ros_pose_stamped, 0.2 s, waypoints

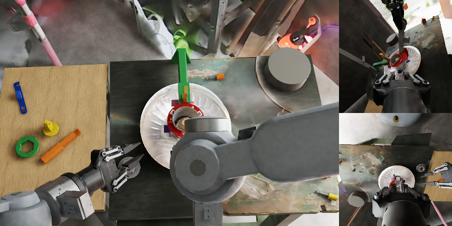R 371 37 201, 38 6 -92, -11 99 2, 21. L 401 153 119, 66 -56 -49, -72 -31 -62, 26. Camera 92 60 959, 43 4 -90, 8 -100 0
right_pose: {position: {x: 0.3706, y: 0.0374, z: 0.2011}, orientation: {x: -0.052, y: 0.979, z: 0.019, w: 0.194}}
right_gripper: {position: 0.0206}
left_pose: {position: {x: 0.4011, y: 0.1532, z: 0.1192}, orientation: {x: -0.634, y: 0.586, z: -0.504, w: 0.022}}
left_gripper: {position: 0.0257}

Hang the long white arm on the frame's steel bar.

right_pose: {position: {x: 0.3671, y: 0.0377, z: 0.2011}, orientation: {x: -0.051, y: 0.980, z: 0.019, w: 0.193}}
right_gripper: {position: 0.0360}
left_pose: {position: {x: 0.4008, y: 0.1723, z: 0.1221}, orientation: {x: -0.686, y: 0.543, z: -0.484, w: 0.010}}
left_gripper: {position: 0.0361}
